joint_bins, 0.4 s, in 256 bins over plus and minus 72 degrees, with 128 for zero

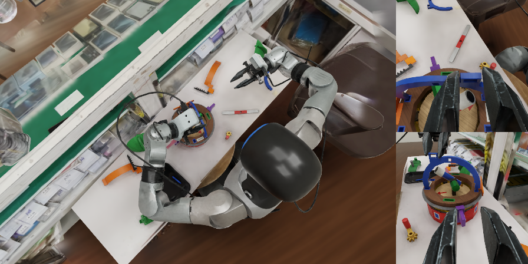R joints -29 -74 49 24 79 -31 79, 262 -179 159, 21 96 -17, 98 -22 0, 20. L joints -62 56 -46 -9 -44 23 -68, 236 0 165, -25 -83 -50, -95 30 -1, 19. Camera 82 155 919, 18 -16 -97, -67 -74 0

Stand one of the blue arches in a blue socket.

128 128 128 128 128 128 128 61 128 128 128 128 128 128 128 0
